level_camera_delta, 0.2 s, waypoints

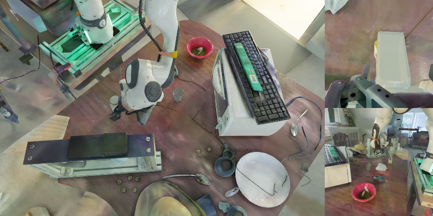R -227 906 465, -56 80 23, -38 0 -92, 88. Camera 965, -1 89 45, 100 1 0

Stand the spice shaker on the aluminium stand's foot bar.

R501491501501502502501
